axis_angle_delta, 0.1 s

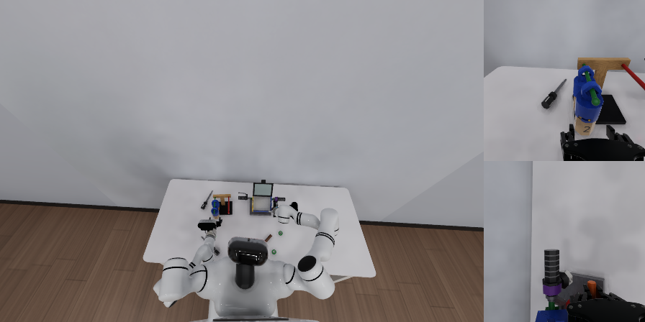R 436 -209 103, 50 -3 -87, -86 4 -50, 13. L 382 181 77, 80 0 -60, 0 -100 0, 58. Camera -102 11 1281, 63 -1 -78, -1 -100 0

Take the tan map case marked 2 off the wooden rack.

right position: -0.2 0.2 0.0; rotation: 0.11 0.88 0.47 0.3; gripper: 0.0
left gripper: 5.9
